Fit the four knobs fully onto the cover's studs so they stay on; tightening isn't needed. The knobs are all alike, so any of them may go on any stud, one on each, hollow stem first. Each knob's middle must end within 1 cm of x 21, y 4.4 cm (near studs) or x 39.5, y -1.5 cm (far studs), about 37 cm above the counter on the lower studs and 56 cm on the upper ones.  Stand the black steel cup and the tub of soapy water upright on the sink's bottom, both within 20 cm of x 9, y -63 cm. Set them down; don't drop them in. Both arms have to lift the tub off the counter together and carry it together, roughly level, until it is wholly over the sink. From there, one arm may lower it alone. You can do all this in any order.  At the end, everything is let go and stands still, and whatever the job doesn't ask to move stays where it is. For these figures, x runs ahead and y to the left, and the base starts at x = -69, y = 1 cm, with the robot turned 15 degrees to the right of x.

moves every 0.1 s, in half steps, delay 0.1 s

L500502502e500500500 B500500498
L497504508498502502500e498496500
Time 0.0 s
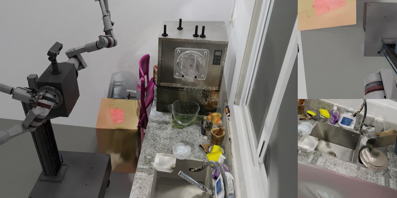C534 R377711544593535494503475403079e290740485 L417715777500600500489500401079e428703725 E500526

L494510517496508504500e494492503
L491514525495512507500e492488503
L489520531493516509500e490486503
L490526537493520509500e488482501
L492534541491524509500e484480502
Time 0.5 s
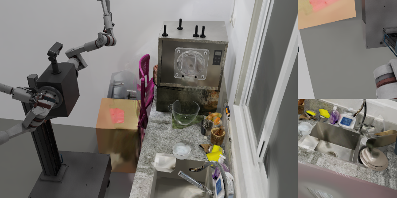C534 R376711544593535494503475403079e289740485 L415720784493600496476494403079e426700726 E500526

L494540541489528511500e482478502
L498546540489532509500e480476502
L504552542489536507500e478472502
L512558539489540507500e474470503
L521564532486544505500e472468503
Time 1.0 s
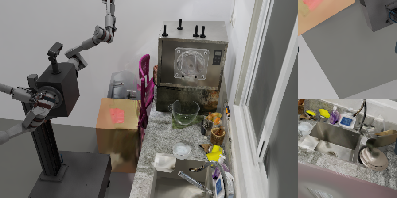C534 R376711544593535494503475403079e289740485 L416733795482598490447482417079e421693726 E500526

L531568523486548501500e470466503
L540572514488550499500e466466502
L550574501488552497500e464466500
L561574488487554493500e462466502
L570572473489554489500e460464500
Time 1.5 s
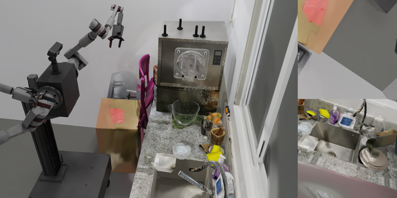C534 R376711544593535494503475403079e289740485 L428752798478597490415476454079e412684727 E500526

L576568456489552487500e458466500
L580562441488552485500e458466502
L583554429488552481500e458466502
L584544415488550479500e456468503
L580534403490548479500e456470503
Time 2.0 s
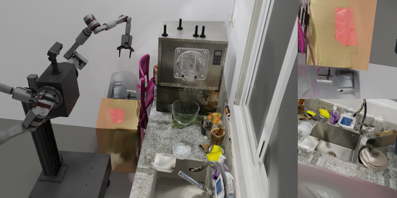C534 R376711544593535494503475403079e289740485 L450768781488599489401488502079e402676727 E500526

L576524398490544479500e458472502
L570514394490540479500e460474504
L561506393492536479500e460476504
L552498396492532479500e462478502
L542492405492528481500e466482503
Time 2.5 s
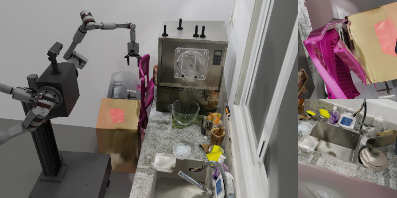C534 R376711544593535494503475403079e289740485 L468771754503598483408509539079e392670728 E500526

L532492418494522484500e472486503
L523492433495518486500e478490502
L517492452495514490500e484492502
L509494475498506496500e492496503
L503498492e496498500
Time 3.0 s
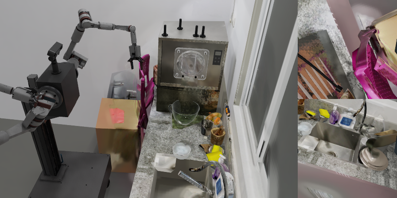C534 R376711544593535494503475403079e289740485 L473769738510597477417520551079e387667728 E500526

hold
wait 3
L502514496502504500500e502502500
L506548481504518498500e516506500
L512588461508536497500e532512503
L508626437510552497500e551520507
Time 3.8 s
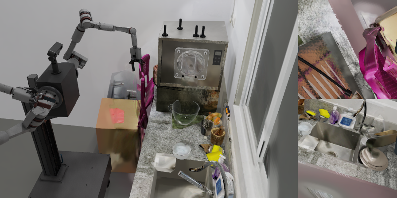C534 R376711544593535494503475403079e289740485 L476778734509597480425520563079e391669729 E500526

L501650413508566495500e563528510
L491660394505574493500e572534513
L479656375501576490500e574538514
L468640361495576488500e572542515
L461618357493572487500e570544515
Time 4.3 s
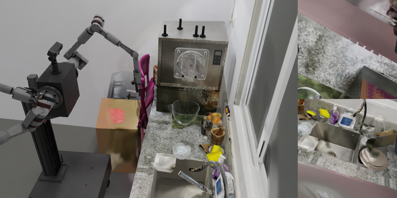C534 R376711544593535494503475403079e289740485 L475814709506598480478521595079e405675732 E500526

L460592363490566485500e562542516
L459566378488554485500e552538515
L468542405491538487500e537530512
L480522442493522493500e523518508
L492508477498508498500e508508503
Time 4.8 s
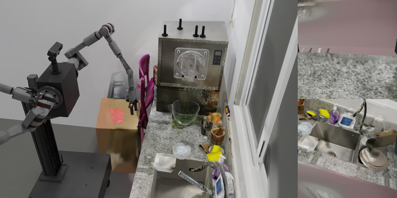C534 R376711544593535494503475403079e289740485 L467832679507595469529527592079e418684735 E500526

L498502496
hold
hold
hold
R506498499e500496500
R526488495500502498500e498488502
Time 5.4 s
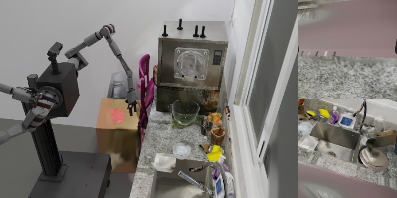C534 R377711544594535494503475403079e289739485 L466833678507595469531527591079e419685735 E500526

R553476490498506496500e499472506
R579468486493508495500e499458508
R601466484489506495500e503446510
R619468480485506495500e509438511
R634474478481506494500e518428514
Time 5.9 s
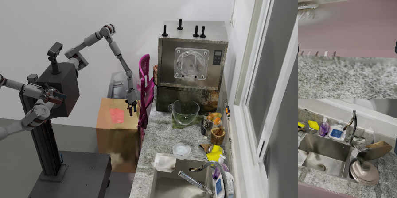C534 R399700541595527486495469405079e291728487 L466833678507595469531527591079e419685735 E500526

R647486483473502495500e528420515
R654502492467498495500e540416516
R657524506462492498500e552414517
R655548524458484502500e566416517
R645572543454478505500e578422516
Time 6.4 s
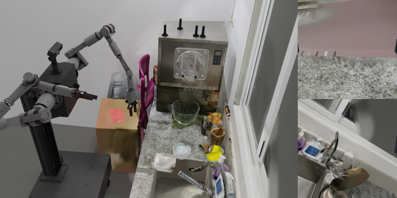C534 R440700541598516485497441420079e302708491 L466833678507595469531527591079e419685735 E500526

R633598562454470507500e588430517
R613624581457464511500e594440516
R588642587459462514500e598452516
R562652594463458516500e596464514
R536652593469458515500e590474513
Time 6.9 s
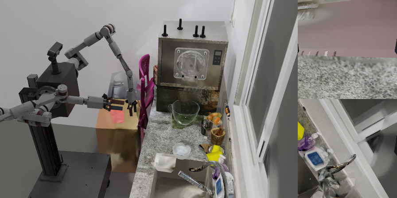C534 R467730563597521512524415453079e324694495 L466833678507595469531527591079e419685735 E500526

R515642581476462517500e580484512
R501620568481468514500e567490509
R493590551487476509500e551496507
R493556529493486507500e531498505
R497522510496496504500e510500501
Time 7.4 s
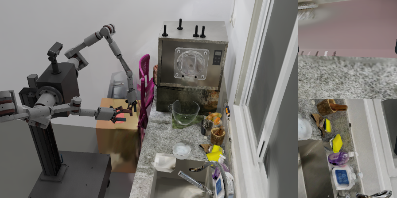C534 R468758579588534532542413476079e339691497 L466833678507595469531527591079e419685735 E500526

R500504500
hold
hold
hold
R505500506498498498500e506500501
R516500518492492497500e522486514
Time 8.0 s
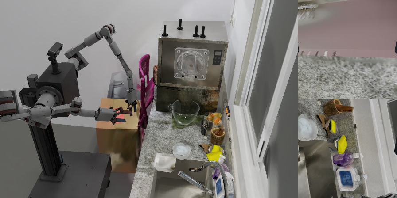C534 R468758580588535532543413477079e341690498 L466833678507595469531527591079e419685735 E500526

R528504539485482495500e542468536
R539512562477474494500e563452560
R541528584470466497500e583444580
R537548607462456500500e597446600
R531572619456450503500e609452619
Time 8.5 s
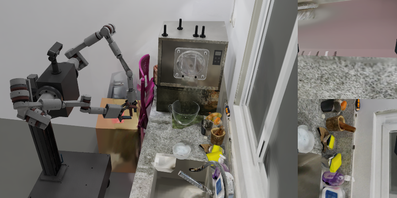C534 R476762595580539545542409505079e355681512 L466833678507595469531527591079e419685735 E500526

R516602629452444505500e617464636
R498628629449440510500e618480648
R477650621443438514500e614496661
R465658604441440516500e603512668
R455658585441442516500e590528663
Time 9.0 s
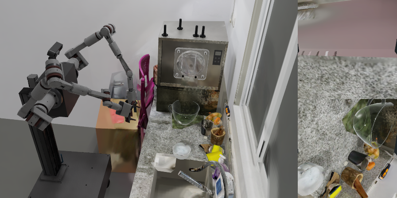C534 R475792627547569555529429564079e383675548 L466833677507595469531527591079e420685735 E500526

R451650566443446516500e575540653
R453632549449452513500e557546641
R458610537455458509500e541546624
R467588526462466506500e527542602
R478562518472476503500e516534575
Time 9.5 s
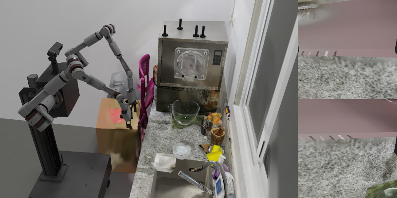C534 R463828641516595527495473596079e400684584 L466833678507595469531527591079e419685735 E500526

R487534509484486502500e509520543
R494512505494494501500e504508516
hold
hold
hold
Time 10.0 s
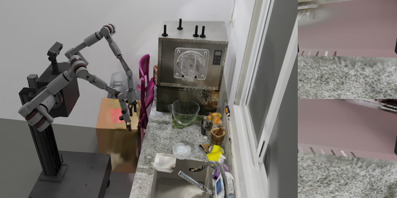C534 R461833642514597521489480597079e402688593 L466833678507595469531527591079e420685735 E500526

hold
B505498499
B509496499
B514494499
B517493499
B518493499
B518493499
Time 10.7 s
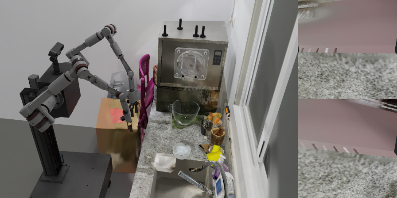C534 R464833641514597521489480597079e405688591 L468833676507595469531527591079e422685734 E500526

B518492498
B518492498
B518492498
B519492498
B519492499
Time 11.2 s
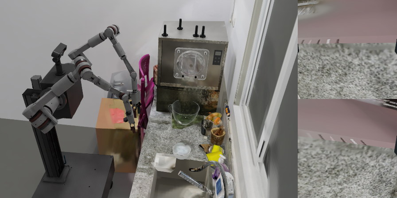C534 R470833637515597521490480598079e410688588 L474833672507595469531527591079e428685730 E500526

B519492499
B518492498
B518492498
B518492498
B518493498
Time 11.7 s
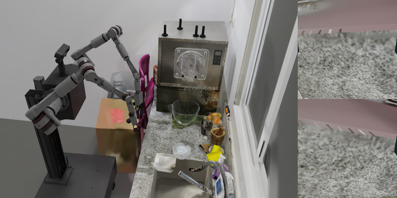C534 R475833634515597521490480598079e415688585 L479833669507595469532527591079e434685727 E500526

B518493499
B518493499
B518492499
B518492498
B518492498
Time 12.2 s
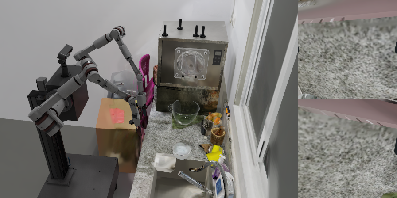C534 R481833630515597521490480598079e420688582 L485833666507595469532527591079e440685723 E500526

B519492498
B519492498
B519492498
B518492498
B518492499
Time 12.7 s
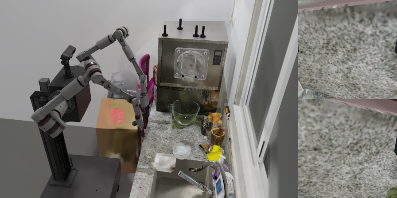C534 R486833626515597521491480598079e426688578 L491833662506595469533527591079e445685720 E500526

B518492499
B518492499
B518492498
B518492498
B518493498
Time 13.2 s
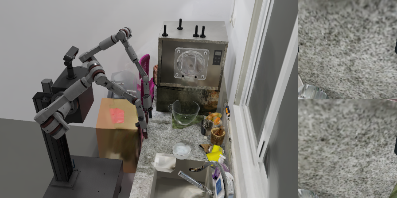C534 R491833623515597521491480598079e431688575 L496833658506595469533527590079e451685717 E500526

B518493498
B518493498
B519492499
B519492499
B519492498
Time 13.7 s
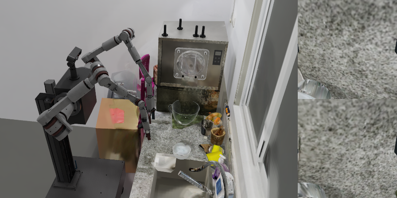C534 R496833620515597521491480598079e435688572 L501833655506595469533527590079e456685714 E500526

B518492498
B518492498
B518492498
B518492499
B518492499
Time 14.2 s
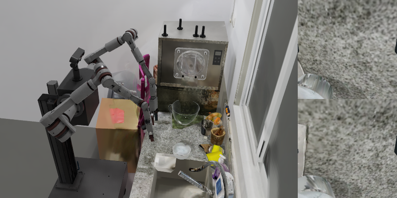C534 R502833616515597521492480598079e441688568 L507833651506595469534527590079e462685710 E500526

B518492498
B518493498
B518493498
B518493498
B519492499
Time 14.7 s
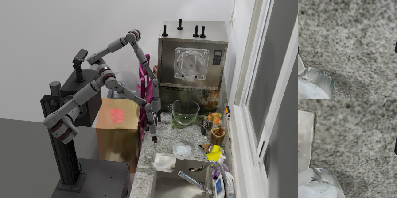C534 R507833612515597521492480598079e446688565 L512833647506595469534527590079e468685706 E500526

B519492499
B519492499
B518492498
B518492498
B518492498
